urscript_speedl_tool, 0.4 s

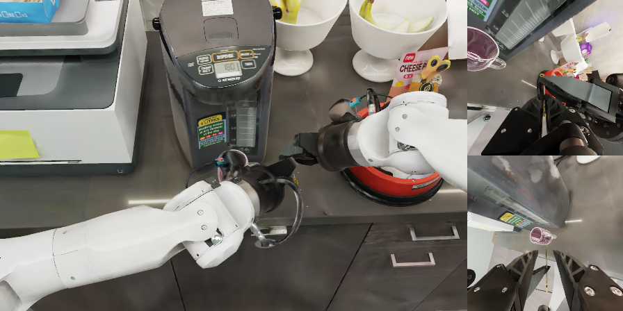R 102 713 491, -59 73 35, 80 57 17, 24. L 100 712 455, 57 49 66, 57 -82 12, 2. Camera 869, 0 82 57, 100 0 0

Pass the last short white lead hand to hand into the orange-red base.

speedl(in_tool([-0.006, 0.001, 0.000, 0.00, 0.02, -0.01]), a=5) # right
rq_move(220) # right
speedl(in_tool([0.000, 0.000, 0.000, 0.00, 0.00, 0.00]), a=5) # left
rq_move(255) # left
